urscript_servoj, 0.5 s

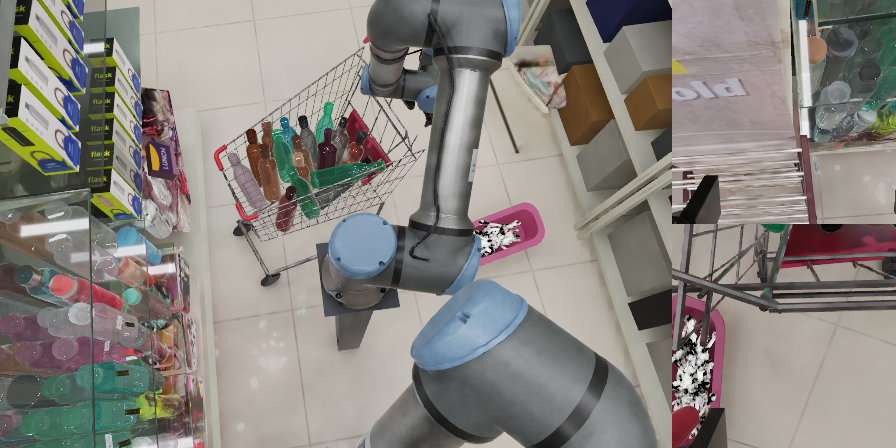R joints -195 -150 -100 -20 90 -128, -287 -792 -243, 1 1 -100, 37 -93 -1, 87. L joints -46 -53 -110 -85 71 41, 371 303 436, 48 0 -88, -3 -100 -2, 88. Camera 78 -1 1015, -5 -35 -94, -99 13 0
servoj([-3.4065, -2.6178, -1.7510, -0.3559, 1.5779, -2.2359]) # right
rq_move(1) # right
servoj([-0.8015, -0.9223, -1.9245, -1.4841, 1.2369, 0.7207]) # left
rq_move(0) # left

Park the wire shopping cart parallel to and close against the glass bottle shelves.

servoj([-3.4262, -2.6477, -1.6426, -0.4334, 1.5725, -2.3021]) # right
rq_move(0) # right
